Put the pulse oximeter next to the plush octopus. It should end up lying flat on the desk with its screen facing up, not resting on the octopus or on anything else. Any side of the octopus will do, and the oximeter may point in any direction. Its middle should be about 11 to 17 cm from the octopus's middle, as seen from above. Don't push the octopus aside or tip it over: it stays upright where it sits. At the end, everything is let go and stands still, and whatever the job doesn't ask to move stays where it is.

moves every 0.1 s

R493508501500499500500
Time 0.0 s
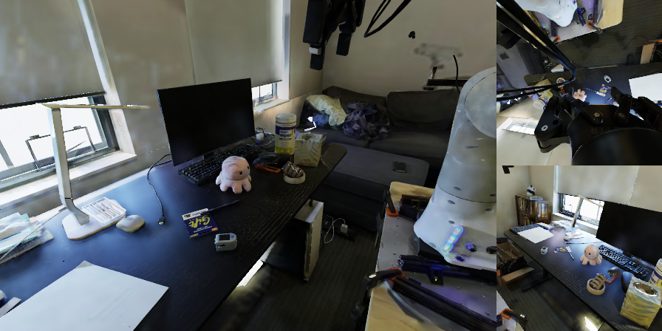C525 R533503368502596527430521432088e648453327

R486516502499497500500
R475530504498494499500
R466541506497492499500
R456554507495487498500
R449563508494484498500
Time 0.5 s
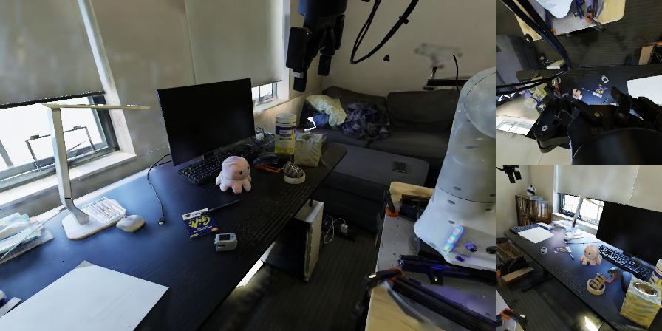C525 R526512369501596526434520428088e643450329

R443571508493480497500
R441576508492478496500
R440578509491475496500
R439579511491474496500
R440580513491473496500
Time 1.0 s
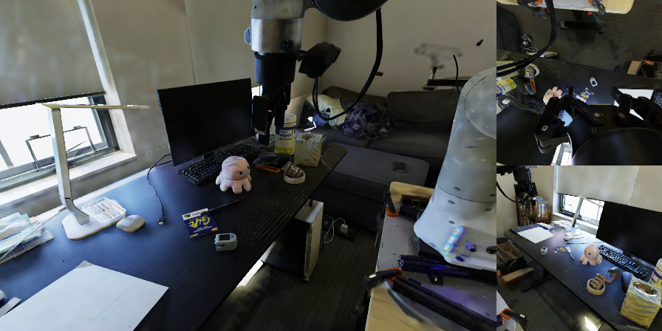C525 R505541372498599516458513410088e619440343

R441581512492473496500
R440581511492473496500
R439582509491474497500
R441583508491476497500
R443585508491478498500
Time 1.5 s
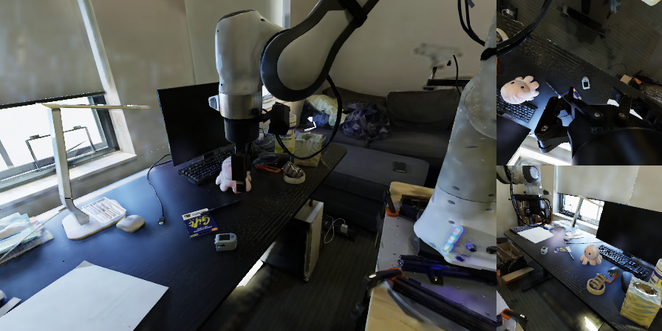C525 R490568375499600507486507401088e592441361

R449581508493481498500
R455577509494484499500
R463566508496490500500
R469556507498494501500
R475541505500496501500
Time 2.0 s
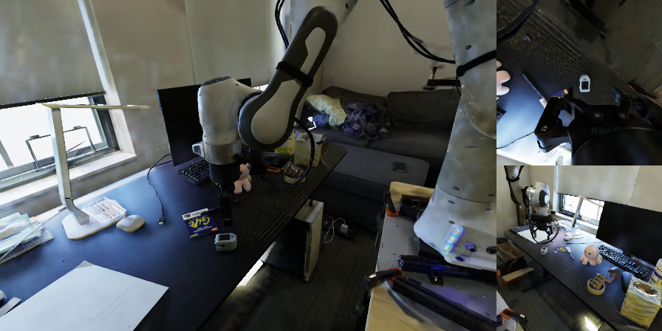C525 R478597377501600499502499400088e568455379

R480529504501497501500
R484515503
R486506504
R489501505502500502500
R490499505502500502500
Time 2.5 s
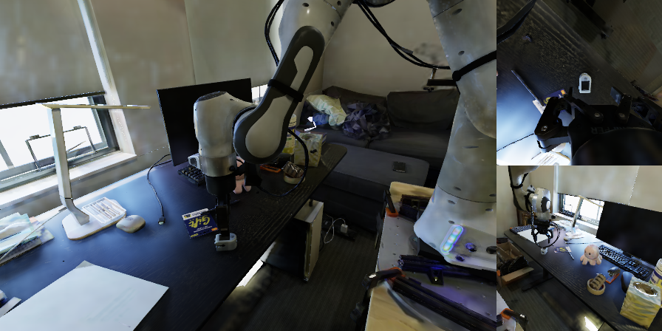C525 R476603377502600498505498400088e563459381

R492499505502500502500
R492499505
R494500504
R496501503
R498501501
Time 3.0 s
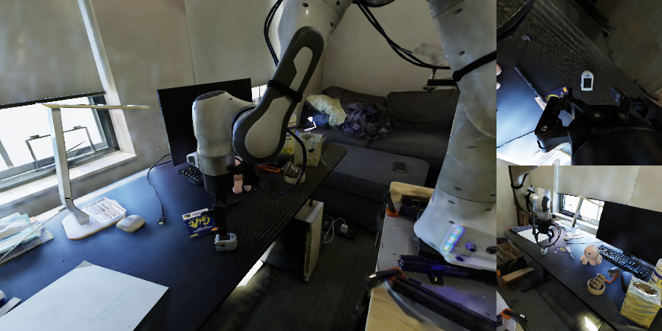C525 R474602378500600500505500400088e562460381

hold
hold
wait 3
R501509500
R502519500
R503531500
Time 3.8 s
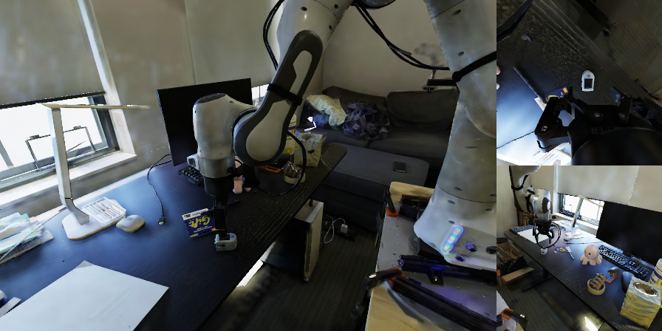C525 R474605379500600500505500400088e561461381

R503539499
R502540499
R500537499
R498527500
R497519500
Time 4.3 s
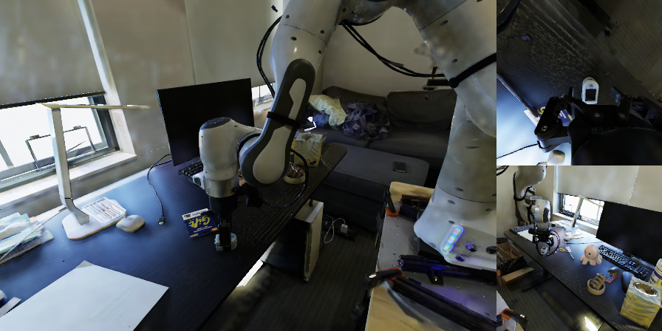C525 R476618378500600500505500400088e555468383

R496510501
R497504501
R497501501500500500460
R498500500500500500460
R499500500500500500460
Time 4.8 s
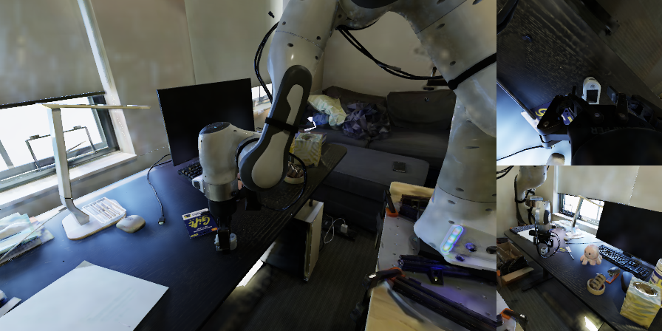C525 R475620378500600500505500400070e553470384

R500500500500500500460
R500500500500500500460
R500500500500500500460
R500500500500500500460
R500500500500500500464
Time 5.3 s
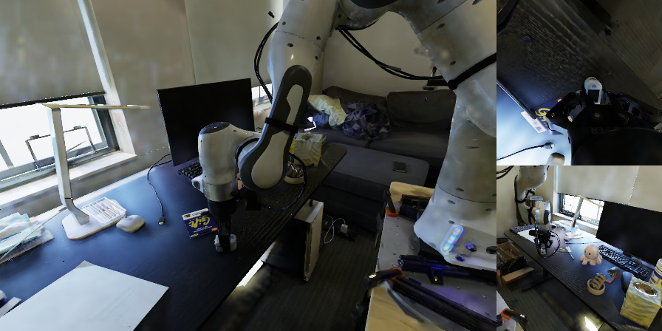C525 R475620378500600500505500400036e553470384

R501500500500500500465
R501500500500500500465
R502491503
R502482505
R507472515500501500490
R512462525500503500490
R522458540500507499490
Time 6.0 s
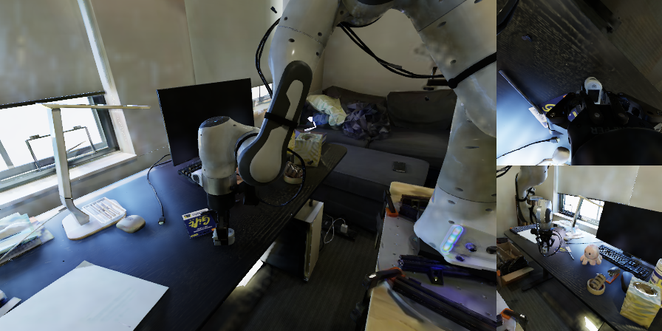C525 R473616383498600501502501400036e556468385

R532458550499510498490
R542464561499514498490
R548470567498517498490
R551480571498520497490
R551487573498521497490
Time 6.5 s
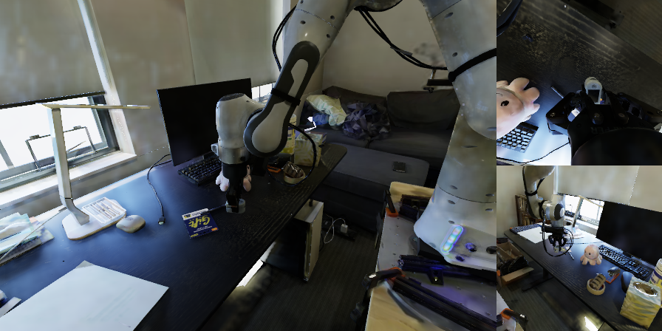C525 R483607410498600502480502402034e565461391

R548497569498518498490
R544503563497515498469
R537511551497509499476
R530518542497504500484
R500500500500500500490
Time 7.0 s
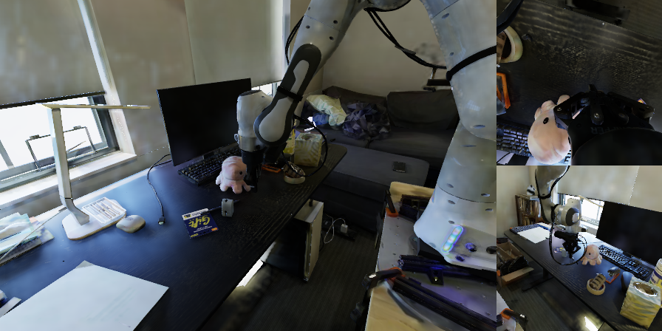C525 R497610434501600503463503407001e570461397

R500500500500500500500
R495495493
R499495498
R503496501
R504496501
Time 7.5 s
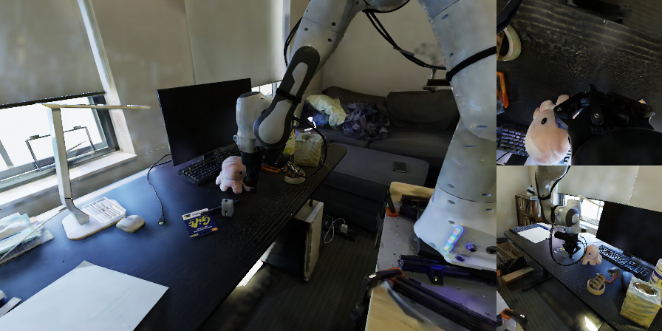C525 R496610433501600504464504407000e569462397

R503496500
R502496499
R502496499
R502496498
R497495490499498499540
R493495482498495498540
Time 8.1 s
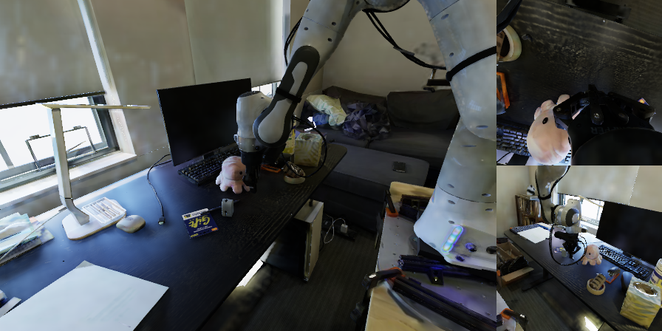C525 R495610433500600504463503407008e569462397

R486495470497490496540
R481495460495485494540
R479495459495484493540
R478496462495485493540
R483498472496488495540
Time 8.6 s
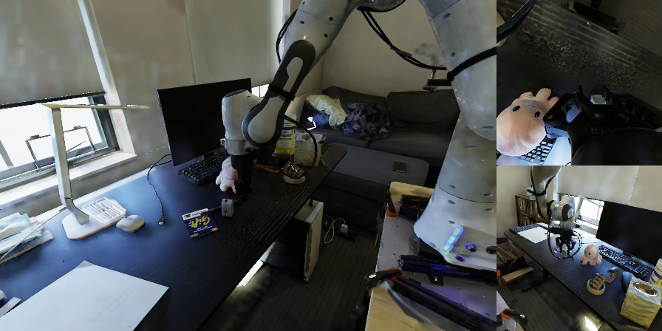C525 R490608421505600501476502403050e567462394

R486501479496491496538
R492504488496494497529
R496506494497496498520
R497507498497497498510
R498507498497497499500
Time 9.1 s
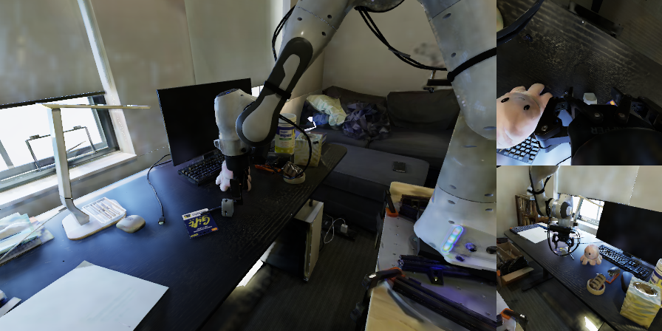C525 R487606416508600500482501402088e566462392

R498507498497498499500
R498507498497498499500
R498506499
R498504499
R498502500
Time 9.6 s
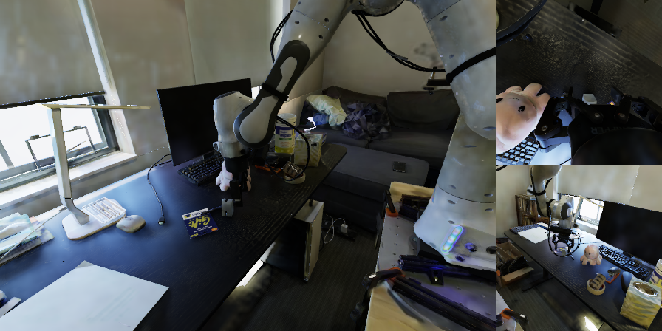C525 R486608416508600498483499401088e565463393

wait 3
R501498499
R502499499
R502499500
R502499500
R502499500
R502499500
R498504500500500494500
R494508500499500489500
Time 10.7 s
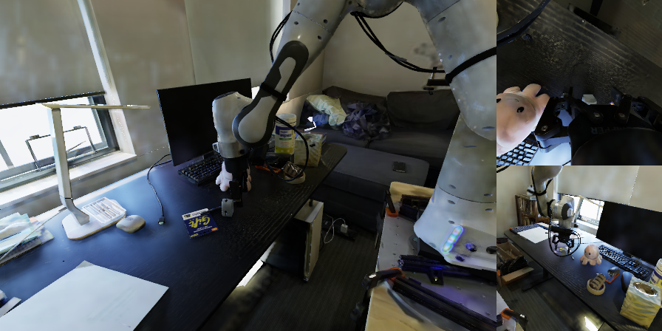C525 R487608416511599497484499401088e564465394

R487511501498500484500
R480515502498500482500
R477519503498501481500
R476521505498502480500
R476522507498502479500
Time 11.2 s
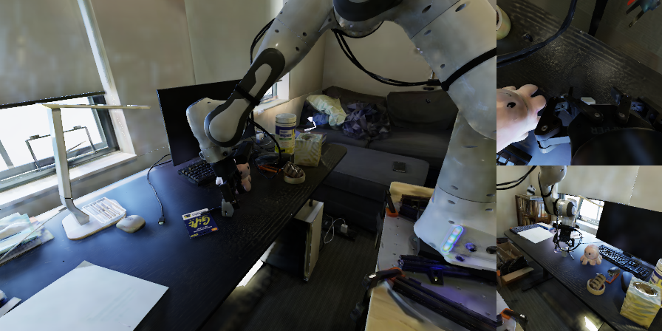C525 R484609414534594493485498401088e555475395

R474521508498502479500
R472519509499502481500
R470519509499502483500
R473517509500501488500
R475516510501501493500
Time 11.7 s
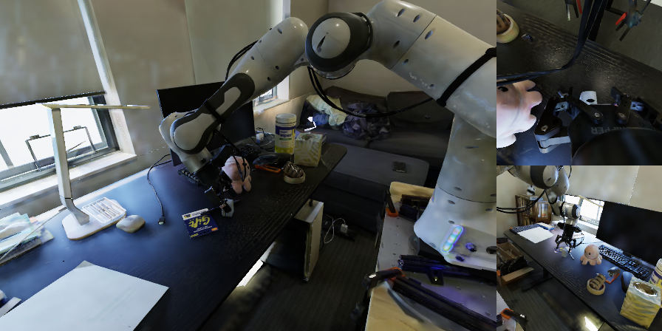C525 R478612415554583488483497401088e543496395

R482513509502500497500
R487510509
R491506508
R494504508
R496504507503500500460
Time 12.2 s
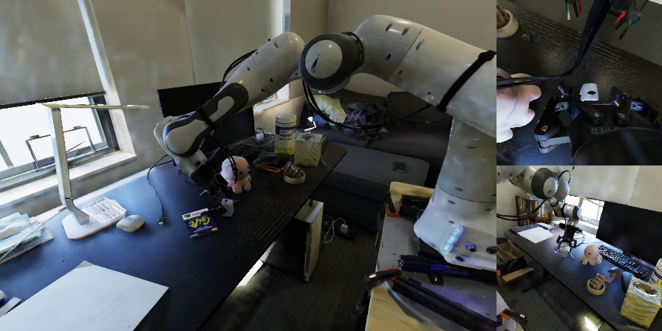C525 R475614416555583488483497402088e541504394

R497505506503500500460
R498506504503500500460
R498505502502500500460
R498503501501500500460
R499501501501500500460
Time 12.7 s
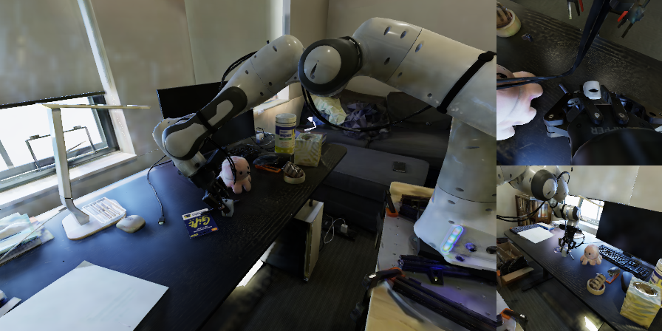C525 R475615417555583490483499401041e540506393

R499500501500501500460
R500499501500501500464
R501499500500501500465
R501499500500501500465
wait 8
R507493500501500504490
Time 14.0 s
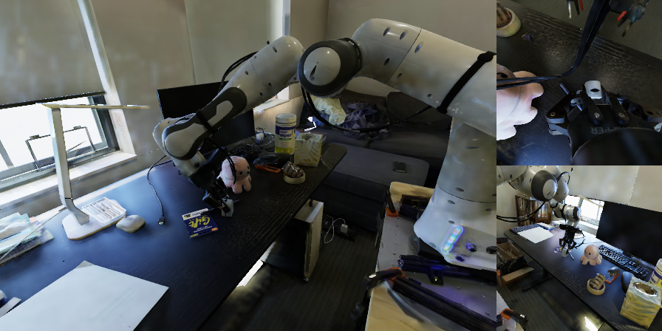C525 R474615417555583490483499402035e541505393

R513488502501499509490
R520484505502499517490
R527481506503499523490
R535480505504498527490
R548483499504497526490
